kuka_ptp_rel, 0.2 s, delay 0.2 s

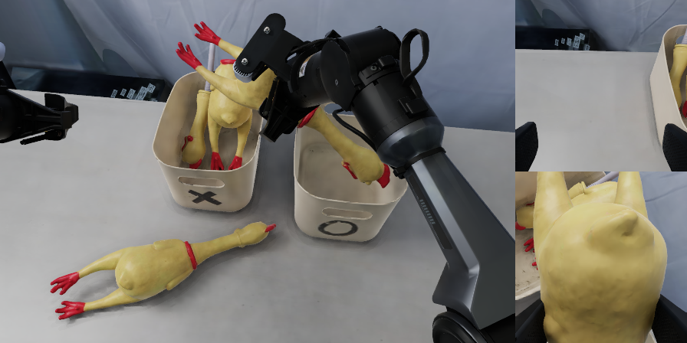R joints 29 130 -136 2 58 -39, 526 2 258, 61 34 -72, 77 -46 44, 72. L joints 7 87 -71 -12 32 15, 432 331 271, 77 0 -64, 0 -100 0, 88. Camera 71 -16 651, 61 8 -79, 12 -99 0

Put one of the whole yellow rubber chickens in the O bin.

R: PTP_REL {A1 -0.97, A2 0.93, A3 1.21, A4 -3.14, A5 -2.57, A6 8.69}
R: GRIP(31.4)
L: GRIP(89.4)
